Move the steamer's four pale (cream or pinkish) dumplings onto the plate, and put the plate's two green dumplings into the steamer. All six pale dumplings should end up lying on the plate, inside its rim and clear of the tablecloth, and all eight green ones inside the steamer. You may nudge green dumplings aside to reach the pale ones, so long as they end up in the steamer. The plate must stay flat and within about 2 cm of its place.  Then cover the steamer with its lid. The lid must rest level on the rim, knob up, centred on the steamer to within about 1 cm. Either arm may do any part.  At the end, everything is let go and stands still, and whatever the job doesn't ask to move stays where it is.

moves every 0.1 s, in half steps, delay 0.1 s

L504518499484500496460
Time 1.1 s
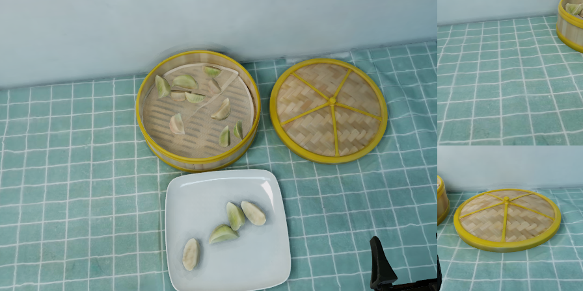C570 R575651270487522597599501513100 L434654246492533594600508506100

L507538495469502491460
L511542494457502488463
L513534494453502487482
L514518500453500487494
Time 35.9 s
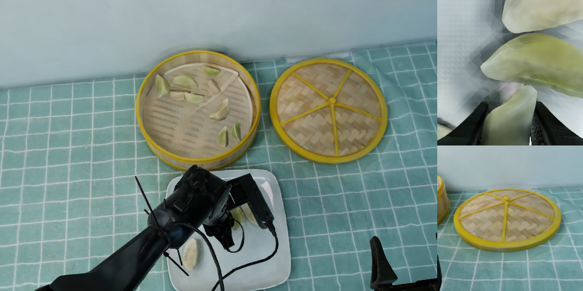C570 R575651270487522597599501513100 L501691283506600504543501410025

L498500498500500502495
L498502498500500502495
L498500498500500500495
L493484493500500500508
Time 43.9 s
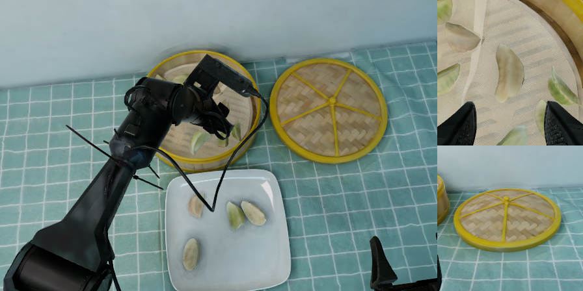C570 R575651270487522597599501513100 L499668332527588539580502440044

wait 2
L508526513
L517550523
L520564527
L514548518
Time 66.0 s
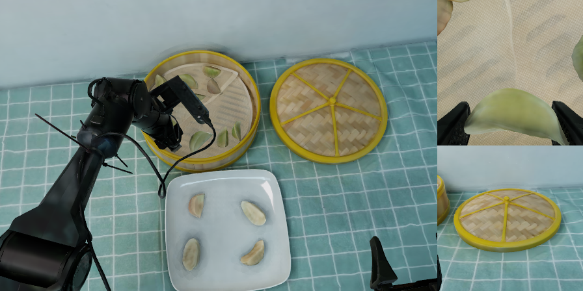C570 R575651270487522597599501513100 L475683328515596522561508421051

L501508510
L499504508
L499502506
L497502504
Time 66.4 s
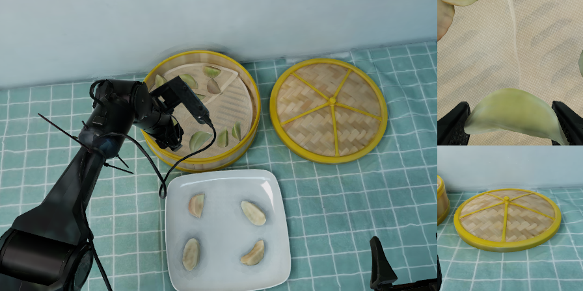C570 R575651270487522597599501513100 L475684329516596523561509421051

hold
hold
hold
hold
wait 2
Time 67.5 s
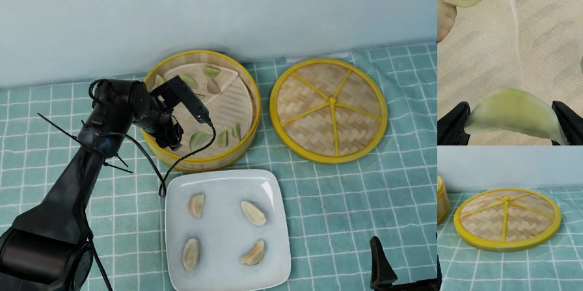C570 R575651270487522597599501513100 L475684329516596523561508422051

R492540501466496495460 L500500500500498500514
R490538503461494492460 L500470498502496498508
R488526502465492493471 L501440496504492499500
R488516502469492493485 L501412494505490497500
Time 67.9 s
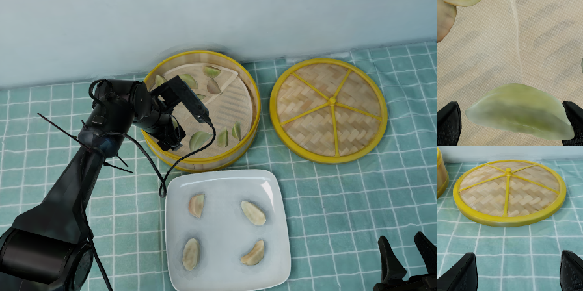C570 R574657270486538591599502514047 L475684329516596523562508422064

R492508501479494495500 L503422494505492497500
R491502507479494495500 L491422476507490497500
R488500512475494494500 L480424461509484495500
R484496516471492492500 L473420452511480496500
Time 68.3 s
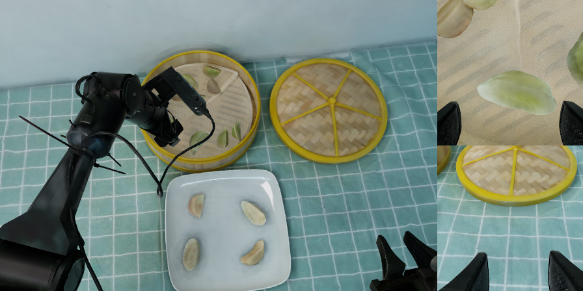C570 R572659270485551585599501517038 L474674327516595525567508426064

R488496512479494493500 L480434469513484496500
R483490522479492493500 L477444464513482494500
R475486531477492493500 L469452451513480494500
R470480542473490492500 L460454440513476494500
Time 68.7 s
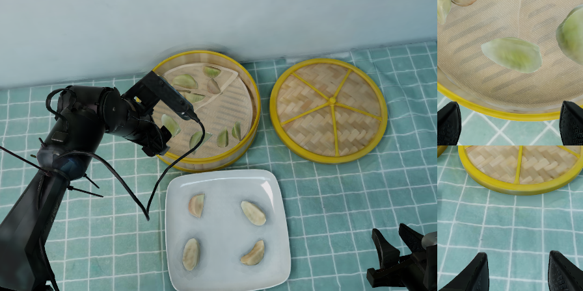C570 R570658273484563576598500521038 L469666319515594530574509433064

R477484531479494495500 L474458456513482494500
R474484541481492493500 L472460455513482494500
R464484551481490493500 L467462449513478492500
R456480564479488493500 L461462438514476490500
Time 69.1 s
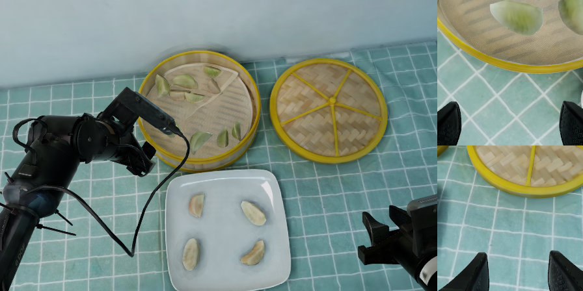C570 R565655280483572567597500524038 L463662310514593535581510443064

R464484549485492494500 L472468454513480492500
R462488549487492494500 L472470454513480492500
R460492555487492494500 L467470447513476492500
R456488566487492494500 L461470436514474490500
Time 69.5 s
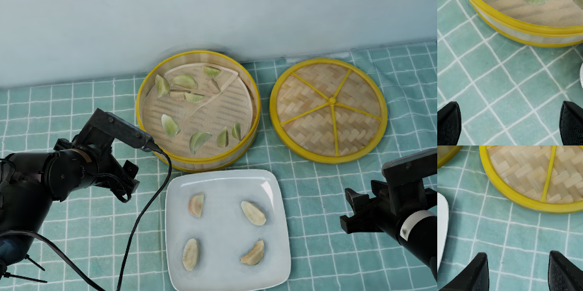C570 R558652289482579559596499529038 L456659301512591541588509453064

R466492552491494495500 L471472451513478492500
R462494551492494497500 L470476453513478492500
R456496554490492497500 L467476449513476492500
R448496563490492497500 L460476440514474490500
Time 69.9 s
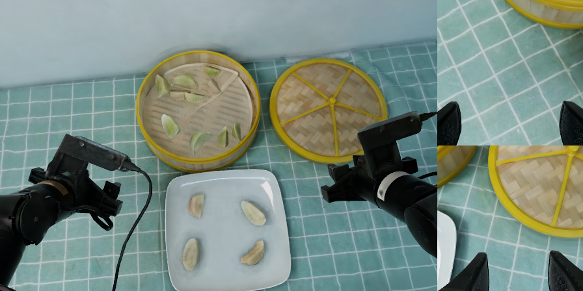C570 R552651300483582554595499532038 L450657291509588546594508466064

R460498549492492497500 L472478454513478492500
R459502548494492497500 L472480455513478492500
R452504552494492497500 L469480451513476492500
R445504561494492497500 L462480444513472492500
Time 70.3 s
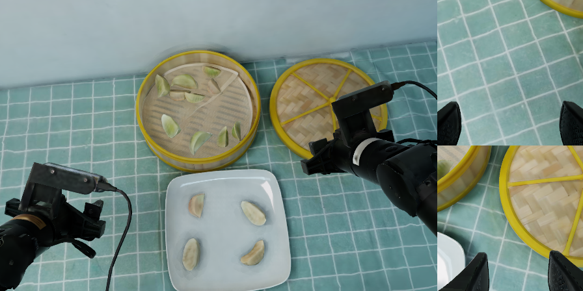C570 R545651309482585550593499536038 L444655282506586551598506479064

R457504546494492497500 L474482458513478494500
R457508546496492497500 L474484460513478494500
R450510549496492497500 L470484455513478494500
R441512556496492497500 L463484448513474494500
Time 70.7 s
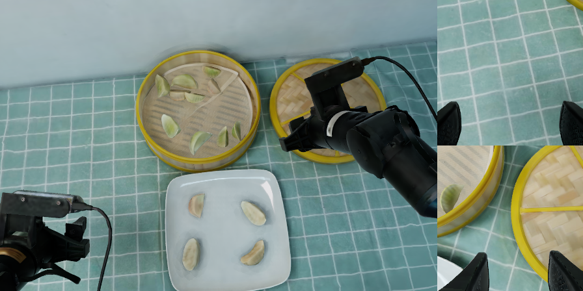C570 R537653319481586548592499539038 L438654274502583555600502493064

R453508542496494497500 L474486460511480496500
R454512540498494498500 L489490478508488497500
R449514545498492500500 L497492492506496499500
R440518554498492500500 L501494496
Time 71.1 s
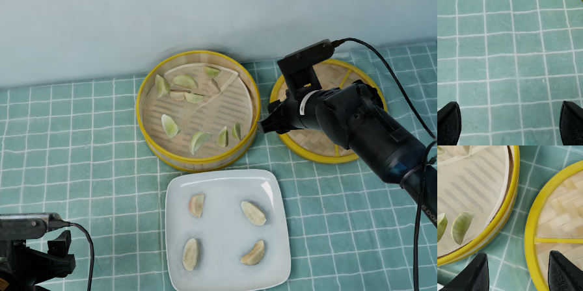C570 R529655327480587546591499542038 L434653268498581559600500504064

R452514539498494500500 L500492498
R450518535498492500500 L502492500
R444520538500492500500 L502492500
R437522543500492500500 L502494500
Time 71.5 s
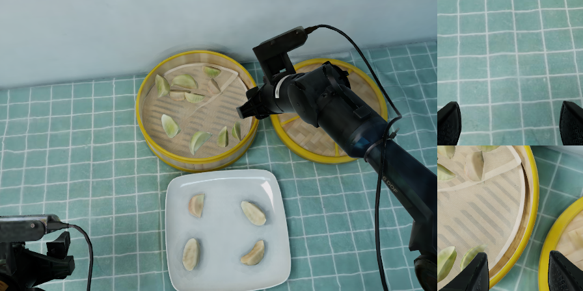C570 R520659335479587545590499545038 L434653268497581559600500504064

R449518533500492500500 L502496500
R456518526500492500500
R461516520500494500500
R465514519500494500500
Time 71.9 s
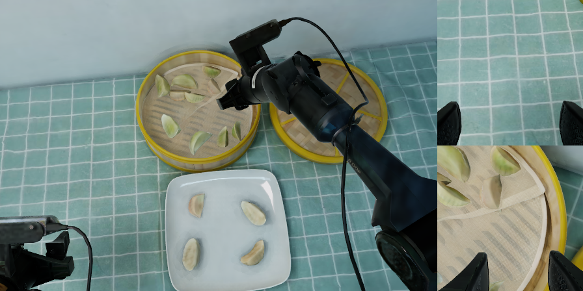C570 R512663342477586545588499548038 L434652268497580560600500504064

R470512514
R474508510500494500500
R478506509
R481504507
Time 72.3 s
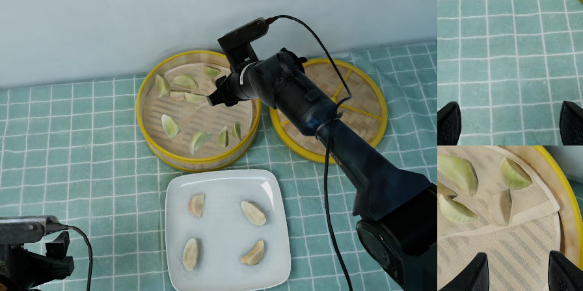C570 R507666345476586545587499549038 L434652268497580560600500504064

R481502505
R481502505
R483502506500496500500
R488502502
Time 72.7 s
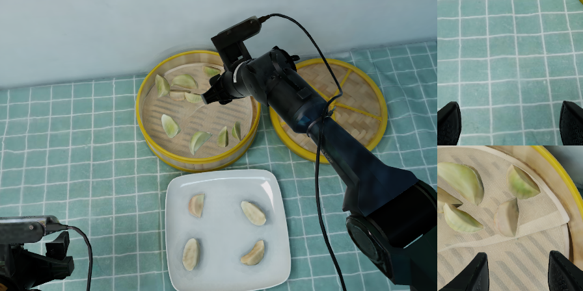C570 R504667346475586544587499550038 L434652268497580560600500504064

R492500499
R494496497
R494494497
R494494497
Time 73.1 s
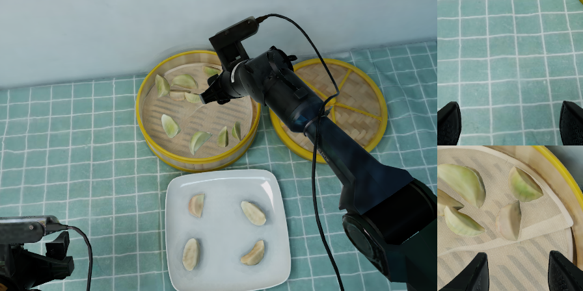C570 R504668347475586544586499550038 L434652268497580560600500504064

R496496497
hold
hold
hold
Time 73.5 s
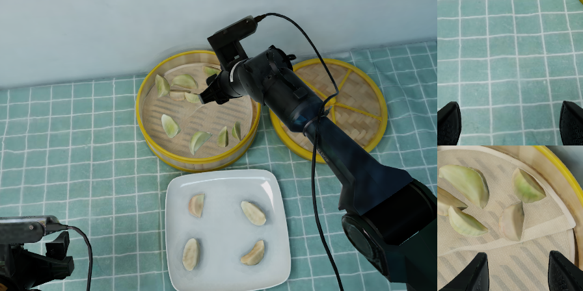C570 R503667346475586544586499551038 L434652268497580560600500504064

hold
R492526515
R484548526502498500500
R481562532
R486546524
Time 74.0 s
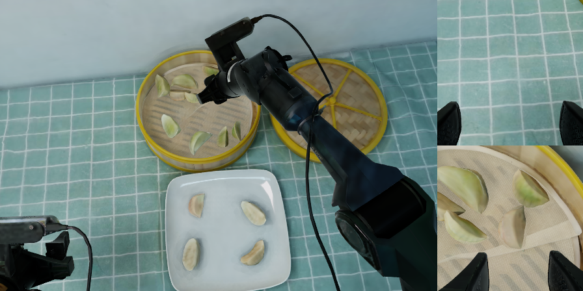C570 R502672349475586543586499552038 L434652268497580560600500504064

R487534522
R486524524
R486520524
R489520521
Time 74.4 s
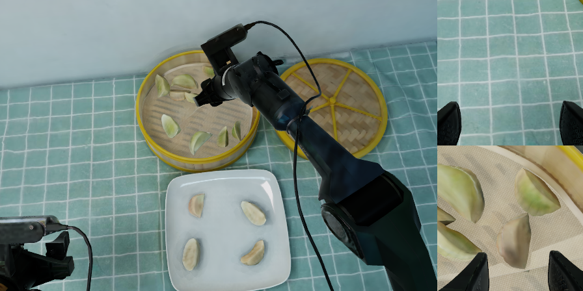C570 R500679352475587543585499552038 L434652268497580560600500504064

R491518517
R492514513
R494512511
R494512511
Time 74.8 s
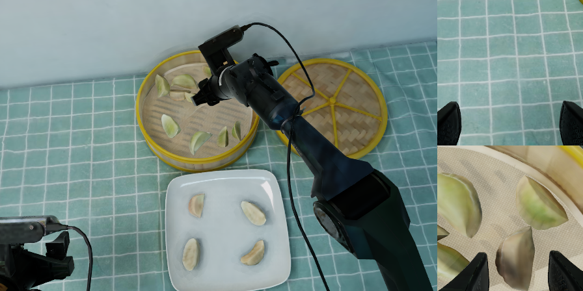C570 R498683354474586544585499552038 L434652268497580560600500504064

R494512511
R497512508
R499508504
R500506502
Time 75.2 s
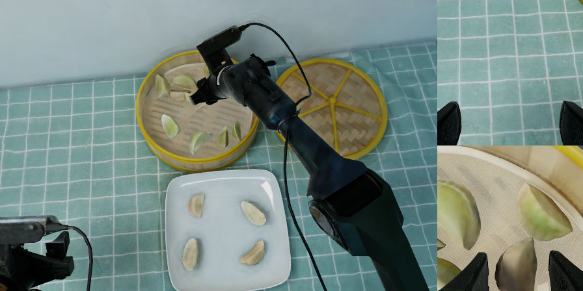C570 R497685355474586545585499552038 L434652268497580560600500504064

R500504500
R502506498
R502506498
R502506498
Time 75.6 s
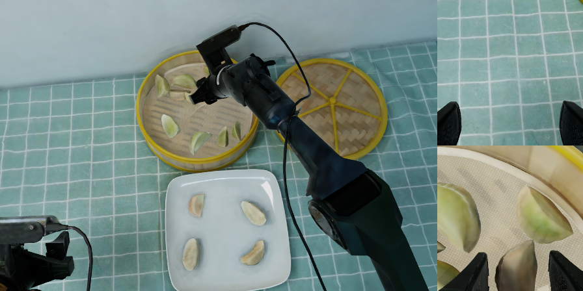C570 R497685356474585545585499552038 L434652268497580560600500504064

R502506498
R502506498
R502504498
R502504498
R502504498
R500504498
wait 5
R500502500498498498495
R500502500498498498495
R502502500498498498495
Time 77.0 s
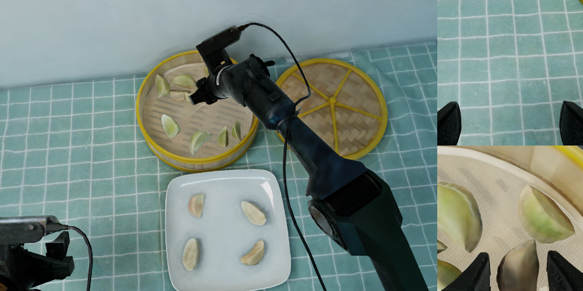C570 R497685355473586544585499552034 L434652268497580560600500504064

R502502500500500500495
R500502500500500500495
R502502500500500500495
R504502501500500500495
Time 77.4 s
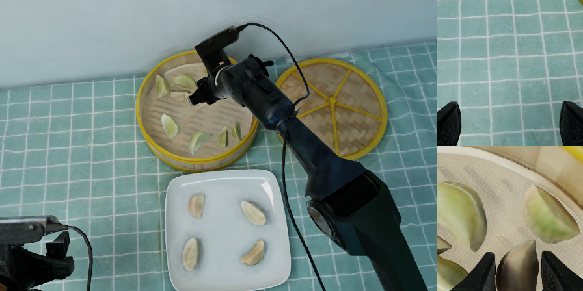C570 R496685355473586544585499553028 L434652268497580560600500504064

R504502501500500500495
R504502503500500498495
R504502503500500500495
R504484501500500500508
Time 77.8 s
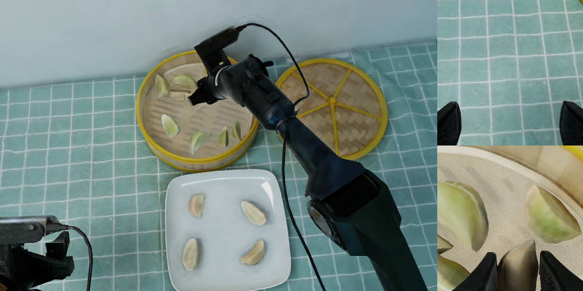C570 R496685355473586544585499553026 L434652268497580560600500504064

R504468503
R504472501
R501472504
R495474507
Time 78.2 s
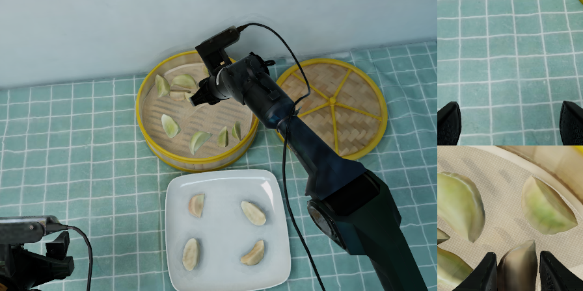C570 R497685354475587542585499553026 L434652268497580560600500504064

R495474507506502503500
R495472509506502503500
R493472507505502505500
R493476507
R495482505
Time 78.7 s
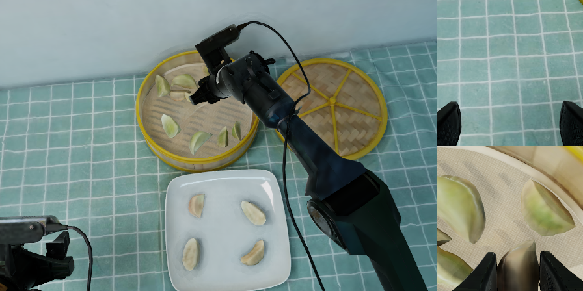C570 R497684354475587542585499553026 L434652268497580560600500504064

R495484505
R495484505
R495488505
R497492504
